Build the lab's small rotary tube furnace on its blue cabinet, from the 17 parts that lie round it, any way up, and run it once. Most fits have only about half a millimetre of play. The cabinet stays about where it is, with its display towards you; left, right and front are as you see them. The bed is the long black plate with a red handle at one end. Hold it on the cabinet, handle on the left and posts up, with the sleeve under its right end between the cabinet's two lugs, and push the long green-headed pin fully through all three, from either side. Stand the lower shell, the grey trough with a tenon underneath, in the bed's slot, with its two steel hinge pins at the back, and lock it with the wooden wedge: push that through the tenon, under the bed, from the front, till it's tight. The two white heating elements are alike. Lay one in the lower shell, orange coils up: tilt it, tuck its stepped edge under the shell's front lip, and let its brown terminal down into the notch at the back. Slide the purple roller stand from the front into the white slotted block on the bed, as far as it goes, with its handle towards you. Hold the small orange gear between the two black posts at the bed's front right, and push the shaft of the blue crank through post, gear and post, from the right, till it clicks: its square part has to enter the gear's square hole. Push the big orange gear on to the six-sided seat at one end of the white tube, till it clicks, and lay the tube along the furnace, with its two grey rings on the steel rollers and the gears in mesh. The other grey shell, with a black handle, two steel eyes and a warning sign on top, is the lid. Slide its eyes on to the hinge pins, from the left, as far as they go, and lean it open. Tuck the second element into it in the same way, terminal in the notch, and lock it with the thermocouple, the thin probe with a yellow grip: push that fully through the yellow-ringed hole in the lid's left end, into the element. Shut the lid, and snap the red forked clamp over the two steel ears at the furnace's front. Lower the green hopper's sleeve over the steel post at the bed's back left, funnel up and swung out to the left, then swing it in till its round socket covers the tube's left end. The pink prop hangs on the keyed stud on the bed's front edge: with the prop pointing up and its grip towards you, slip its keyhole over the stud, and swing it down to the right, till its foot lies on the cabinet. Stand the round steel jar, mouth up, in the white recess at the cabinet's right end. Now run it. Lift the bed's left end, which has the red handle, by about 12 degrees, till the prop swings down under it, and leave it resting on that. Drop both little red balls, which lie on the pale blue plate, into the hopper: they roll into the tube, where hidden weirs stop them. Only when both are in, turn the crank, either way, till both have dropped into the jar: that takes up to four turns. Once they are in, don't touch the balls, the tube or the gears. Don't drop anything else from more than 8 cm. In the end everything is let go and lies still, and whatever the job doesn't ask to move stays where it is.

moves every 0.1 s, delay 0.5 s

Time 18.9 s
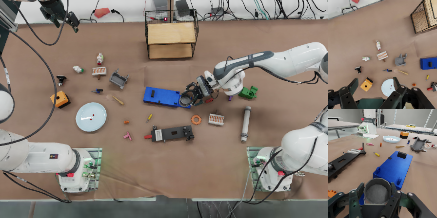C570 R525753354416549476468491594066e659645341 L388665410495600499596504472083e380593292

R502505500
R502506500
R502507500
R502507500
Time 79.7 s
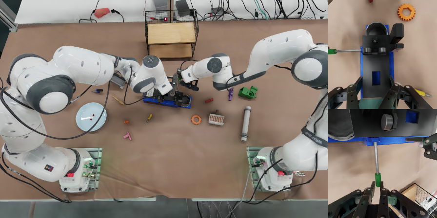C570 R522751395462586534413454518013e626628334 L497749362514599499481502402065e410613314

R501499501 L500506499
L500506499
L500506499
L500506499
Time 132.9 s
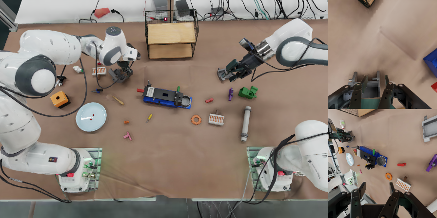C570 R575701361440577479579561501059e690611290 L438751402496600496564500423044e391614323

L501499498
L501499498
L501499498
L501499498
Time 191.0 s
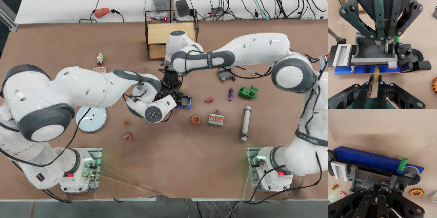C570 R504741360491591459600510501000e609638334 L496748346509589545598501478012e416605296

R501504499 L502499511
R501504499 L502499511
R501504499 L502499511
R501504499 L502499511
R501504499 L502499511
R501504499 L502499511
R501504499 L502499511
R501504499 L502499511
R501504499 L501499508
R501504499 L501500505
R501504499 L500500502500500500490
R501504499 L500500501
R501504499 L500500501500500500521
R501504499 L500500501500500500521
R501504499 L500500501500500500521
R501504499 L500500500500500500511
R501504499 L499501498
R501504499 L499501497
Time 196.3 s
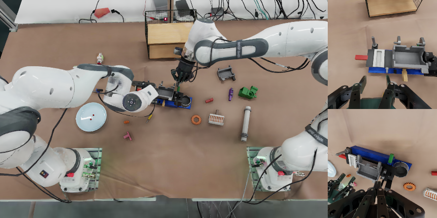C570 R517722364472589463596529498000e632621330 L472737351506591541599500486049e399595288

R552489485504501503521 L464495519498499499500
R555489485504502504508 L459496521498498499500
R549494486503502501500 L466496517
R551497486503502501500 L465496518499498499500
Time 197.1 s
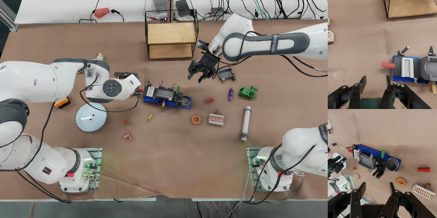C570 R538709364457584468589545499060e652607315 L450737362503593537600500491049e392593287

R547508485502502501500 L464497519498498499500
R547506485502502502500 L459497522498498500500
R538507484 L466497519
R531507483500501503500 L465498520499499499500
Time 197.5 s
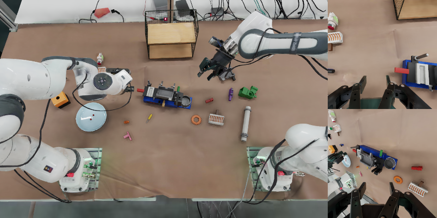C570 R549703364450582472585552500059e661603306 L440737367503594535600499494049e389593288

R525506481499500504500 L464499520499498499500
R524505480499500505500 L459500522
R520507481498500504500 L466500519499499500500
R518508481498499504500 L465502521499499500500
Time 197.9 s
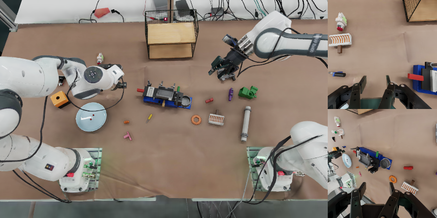C570 R561700365447582478584555501059e669601297 L429737373502595532600499497049e387593289

R516509481498499503500 L465504522499498500500
R516510480499499502500 L461506525498498500500
R514511480 L468507522
R510512480 L467510526498499500500
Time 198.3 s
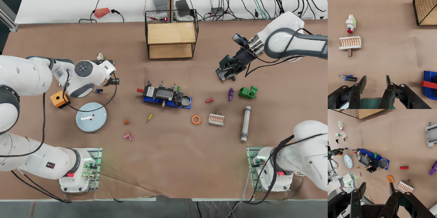C570 R569699365443580480582558501059e675602291 L419737378501595531600499500049e385593290

R507513480 L469513529498499500500
R505514481498498499500 L470514532498499500500
R504515481498498498500 L474514530
R505515482498498498500 L480518528499499500500
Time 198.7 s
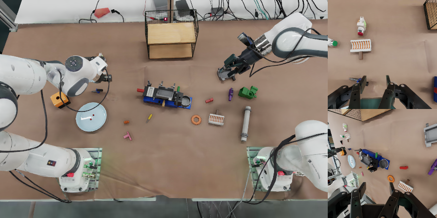C570 R573697366440578482579562500059e680603289 L408737382500596529600499503049e383593291

R504513484 L486519525
R504509490 L490520523499500500500
R503505496 L492519521
R502501500 L494515520
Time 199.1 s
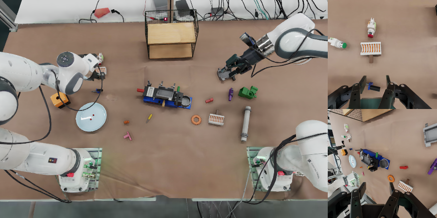C570 R573697365439577482578562500059e682604288 L397738387499596528600499506049e382594294

R501500502 L495514518
R500500502 L497513517
R500500502 L497514516500500500500
R500500502 L497515516
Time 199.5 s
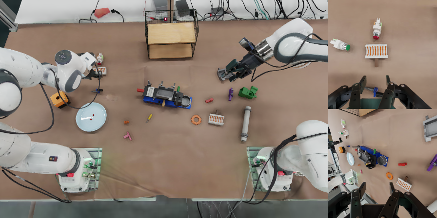C570 R574700360440577479579562501059e682604287 L392742390498596526600500508049e381596299

R500500502 L497515516
R500500502 L497512515
R500500502 L498510514
R500500502 L498507513
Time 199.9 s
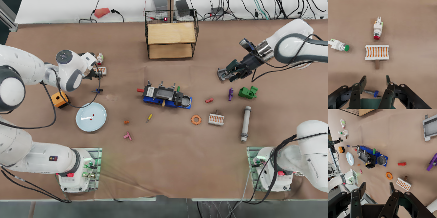C570 R575700360440577479579562501059e682604286 L392745392498597526600500508049e381598303

R500500502 L498506513
L498505512
L498505512
L499505511
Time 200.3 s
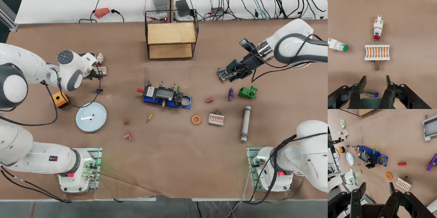C570 R575700360440577479579562501059e682604286 L391747393498597525600499509049e381599305

L500505508
L501504504
L500502501
hold
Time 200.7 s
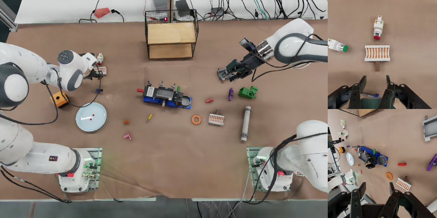C570 R575700360440577480579562501059e682604286 L391747394498597525600499509049e381599306

L499497498
L499497498
L500497498
L500497498
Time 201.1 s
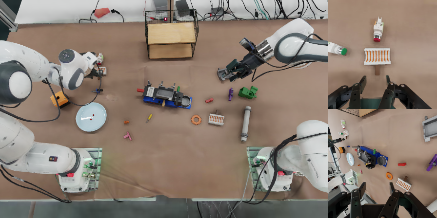C570 R575700361440577480579562501059e682604286 L391749396498597526600500508049e382601309

L500497498
L500497498
L500497498
L500497498
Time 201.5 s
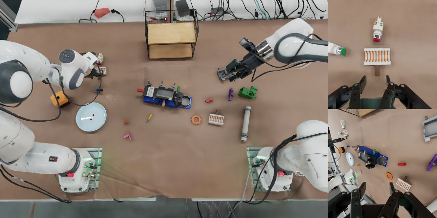C570 R575700361440578480579561501059e682604286 L391749396498597526600500508049e382601309

L500502500
L500508501
L500513503
L500519504
L501523505
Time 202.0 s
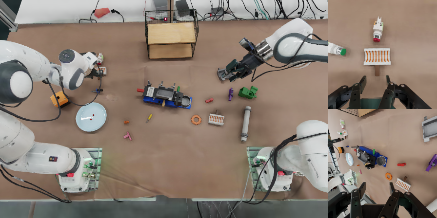C570 R575701361441578480579561501059e681603286 L391749396498597526600500508049e382601309

L501526506
L501524507
L501522509
L501520510
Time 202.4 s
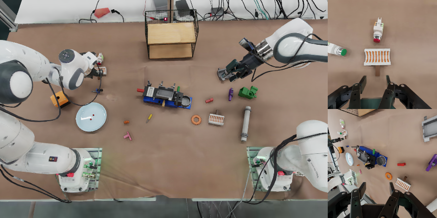C570 R575701361441578480579561501059e681603286 L391749397498597526600500508049e382601309

L501518510
L501517509
L501517508
L501516507
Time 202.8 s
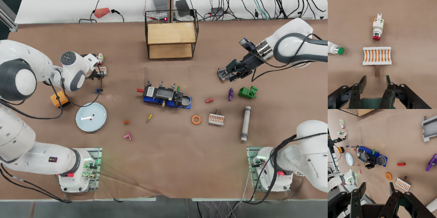C570 R575701361441578480579561501059e681603286 L391753396498597526600500508049e383603312

L501515507
L501513506
L501512506
L501510506501500500460
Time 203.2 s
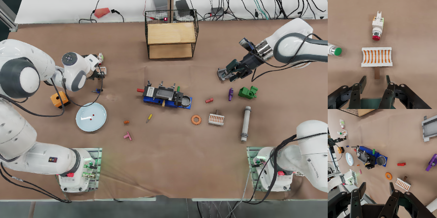C570 R575701361441578480579561501059e681603286 L391756397498597526600500508049e383605315

L502510505501500500460
L502510505500500500460
L502510504500500500468
L501507504500499500482
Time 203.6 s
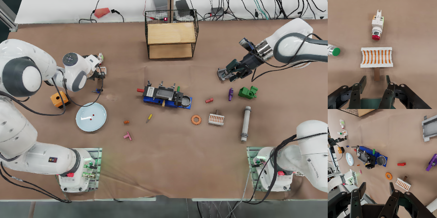C570 R575700361440578480579561501059e681603286 L391757398498597526600500508049e383606316

L500506502500499500486
L500505499499499500486
L500505498499500500486
L500505498
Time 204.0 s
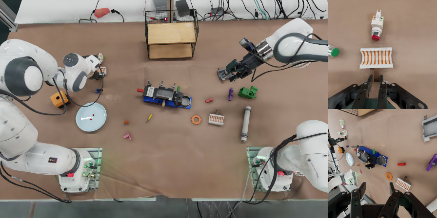C570 R575700361440578480579561501059e681603286 L391758399498596526600500507016e384607317

L500505498
L500505498
L500505498
L500505498
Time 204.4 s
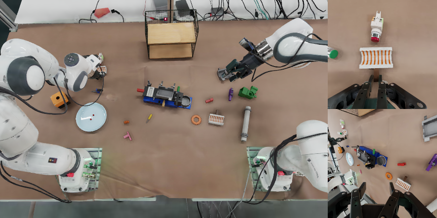C570 R575700361440578480579561501059e681603286 L391759400498596527600499508014e384607318

L500505498
L500505498
L500505497
L500504497
L500504497
L500504497
L500504497
L500504497
L500504497
L500504497
L500504497
L500504497
L500494497
L500483497
L503466497
L505449496
L512428494
L516413491500502501490
L512427488
L511438484500509502490
L509452480499516503490
L509460479499522505490
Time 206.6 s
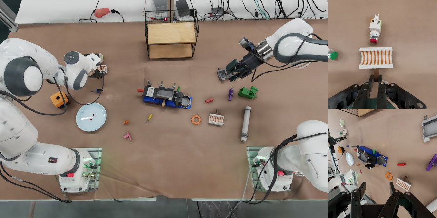C570 R575700361440578480579561501059e681603286 L393755401498596526600500507014e384605315

L510461480499525506490
L511459480499526507490
L512457480499527507490
L513456480500527507490
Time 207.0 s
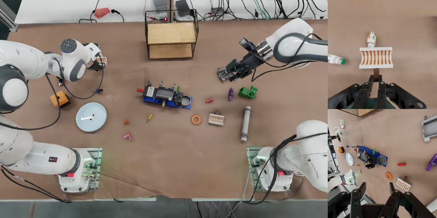C570 R575700361440578480579561501059e681603286 L398737402498596527600501503014e383598303

L513456481500527507490
L514458481500527507490
L516459480500527507490
L518460480500528507490
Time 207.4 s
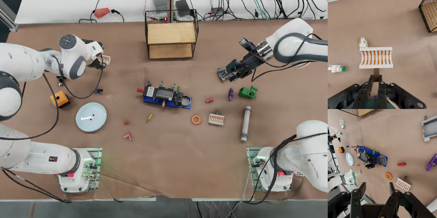C570 R575700361440578480579561501059e681603286 L403729401499596527597507478014e383595296

L520461481500528507490
L521461481500528507490
L521462483500527507490
L522462483500527507490
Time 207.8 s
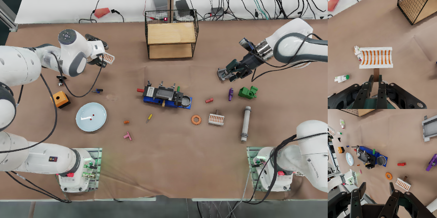C570 R575700361440578480579561501059e681603286 L407720399499596528587514453014e383592289

L523463484500527507490
L524464484500528507490
L524465484500528507490
L524466483500527507490
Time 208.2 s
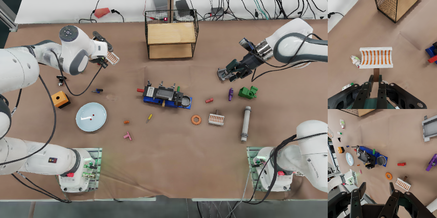C570 R575700361440578480579561501059e681603286 L414713397500596528570520431014e383591283

L525467483500527507490
L525469483500527507490
L526470483500528507490
L526471483501528508490
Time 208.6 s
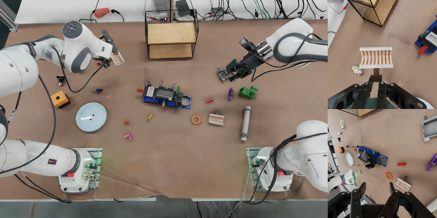C570 R575700361440578480579561501059e681603286 L422706395501596529547525416014e383590279

L526472483501528508490
L526473482501527508490
L525474483501527509490
L525475484501528509490
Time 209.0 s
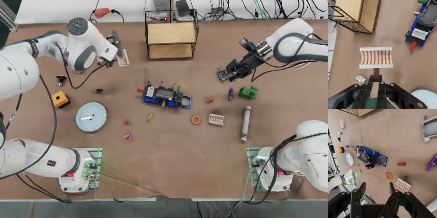C570 R575700361440578480579561501059e681603286 L430700393502596529521528407014e384590276

L525477484501528509490
L525479485502528510490
L525481486502528510490
L525483488502528510490
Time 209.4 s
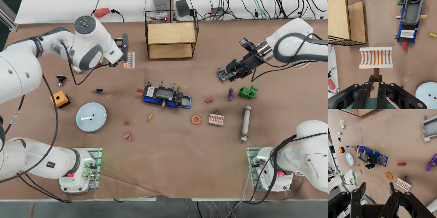C570 R575700361440578480579561501059e681604286 L440696391503595530494530405014e384590275

L526486489502528510490
L527489491502528511490
L528491491502528511490
L529494492502528511490
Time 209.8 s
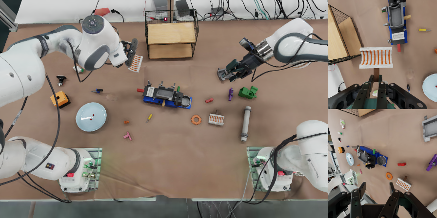C570 R575700361440577480579561501059e681604286 L450692388505595530466530411014e385590275

L529495492502528511490
L528496492502528511490
L528497492502528511490
L527498493502528511490
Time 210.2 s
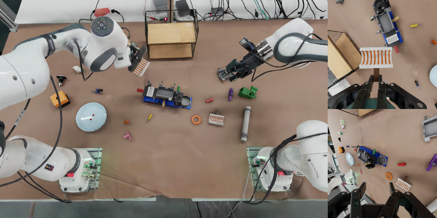C570 R575700361440577480579561501059e681604286 L459690384506595531441529424014e387590275

L527499493502528511490
L527501493502528511490
L527502494503528511490
L526504494503528510490
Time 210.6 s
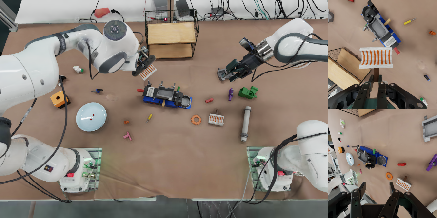C570 R575700361440577480579561501059e681604286 L469691382506595532421524443014e389591278

L526505494503528510490
L526507495503528510490
L526508496504528509490
L527510496504528509490
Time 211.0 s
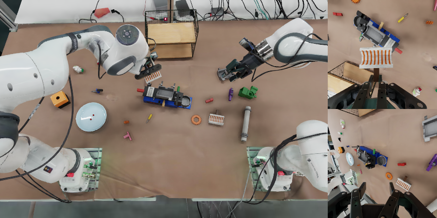C570 R575700361440577480579561501059e681604286 L478694380507595532407517467014e393592282

L527512497504528509490
L528518496503521507490
L528522496503514504490
L526523497502508502490
